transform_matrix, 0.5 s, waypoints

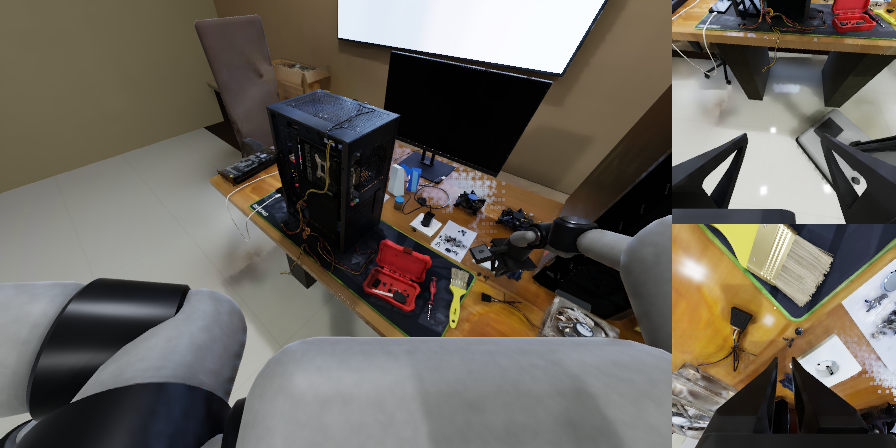R 442 -405 46, -2 0 -100, 100 6 -2, 17. L 200 397 87, 63 -48 -61, -61 -80 0, 89. Base. Camera 62 61 634, 70 0 -72, 0 -100 0
right matrix: -0.064 0.998 -0.017 0.442 0.998 0.064 -0.003 -0.405 -0.002 -0.017 -1.000 0.046; gripper: 0.017
left matrix: 0.485 -0.606 0.630 0.200 -0.371 -0.795 -0.480 0.397 0.792 -0.001 -0.611 0.087; gripper: 0.089
base: 0.000 0.000 0.000

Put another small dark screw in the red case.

right matrix: -0.070 0.998 -0.005 0.451 0.998 0.070 -0.005 -0.405 -0.005 -0.006 -1.000 0.024; gripper: 0.021
left matrix: 0.485 -0.606 0.630 0.200 -0.371 -0.795 -0.479 0.397 0.792 -0.001 -0.611 0.087; gripper: 0.090
